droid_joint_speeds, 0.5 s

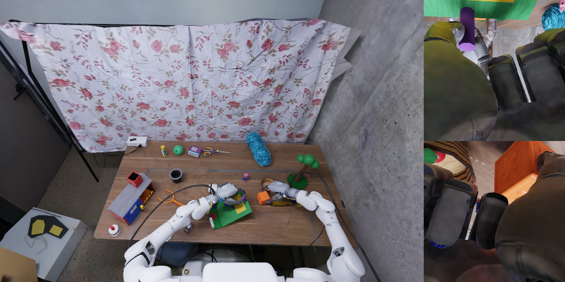R joints -40 -55 -22 -74 -26 43 23, 532 -267 57, -4 27 -96, -97 -25 -3, 46, tips -61 -141 231, -60 -198 231, -26 -142 131, -7 -150 124, 12 -154 121. L joints 30 37 55 -91 30 -19 9, 485 -117 132, 2 -69 -73, 85 -37 37, 14, tips -50 153 224, -51 176 225, -20 146 129, -1 149 124, 18 153 119. Camera -65 66 1251, 66 -1 -75, 0 -100 0

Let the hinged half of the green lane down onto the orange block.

[-0.21, 0.04, 0.03, -0.43, -0.04, -0.36, 0.05, 1.00, 0.000, 0.000, 0.000, 0.000, 0.000, 0.000, 0.000, 0.000, 0.000, 0.000, 0.000, 0.000, 0.000, 0.000, 0.000, 0.00, 0.00, 0.00, 0.00, 0.00, 0.00, 0.00, 1.00, 0.000, 0.000, 0.000, 0.000, 0.000, 0.000, 0.000, 0.000, 0.000, 0.000, 0.000, 0.000, 0.000, 0.000, 0.000]
